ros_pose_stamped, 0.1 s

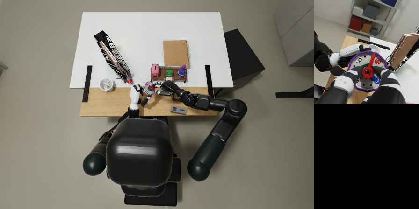R 423 -2 268, 7 94 -35, 95 5 32, 14, tips 5 57 209, 13 88 202, -3 55 138, -25 64 135, -47 75 136. L 440 22 229, 34 -84 43, 49 55 68, 37, tips 7 47 189, 16 136 186, 25 88 133, 47 96 126, 69 107 120. Camera 31 -35 1120, 32 0 -95, 4 -100 1
right_pose: {position: {x: 0.4227, y: -0.0020, z: 0.2677}, orientation: {x: -0.496, y: -0.654, z: -0.480, w: 0.310}}
right_gripper: {position: 0.0145}
right_thumb: {thumb_x: 0.0053, thumb_y: 0.0572, thumb_z: 0.2094}
right_index: {index_x: 0.0130, index_y: 0.0876, index_z: 0.2020}
right_middle: {middle_x: -0.0025, middle_y: 0.0546, middle_z: 0.1377}
right_ring: {ring_x: -0.0253, ring_y: 0.0636, ring_z: 0.1353}
right_little: {little_x: -0.0473, little_y: 0.0750, little_z: 0.1355}
left_pose: {position: {x: 0.4401, y: 0.0224, z: 0.2286}, orientation: {x: 0.456, y: 0.280, z: -0.138, w: 0.833}}
left_gripper: {position: 0.0373}
left_thumb: {thumb_x: 0.0072, thumb_y: 0.0470, thumb_z: 0.1888}
left_index: {index_x: 0.0160, index_y: 0.1364, index_z: 0.1855}
left_middle: {middle_x: 0.0252, middle_y: 0.0883, middle_z: 0.1333}
left_ring: {ring_x: 0.0470, ring_y: 0.0956, ring_z: 0.1261}
left_little: {little_x: 0.0688, little_y: 0.1065, little_z: 0.1203}

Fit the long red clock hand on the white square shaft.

right_pose: {position: {x: 0.4209, y: -0.0035, z: 0.2665}, orientation: {x: -0.496, y: -0.655, z: -0.476, w: 0.313}}
right_gripper: {position: 0.0000}
right_thumb: {thumb_x: 0.0054, thumb_y: 0.0563, thumb_z: 0.2096}
left_pose: {position: {x: 0.4385, y: 0.0207, z: 0.2289}, orientation: {x: 0.460, y: 0.269, z: -0.146, w: 0.834}}
left_gripper: {position: 0.0000}
left_index: {index_x: 0.0160, index_y: 0.1359, index_z: 0.1855}
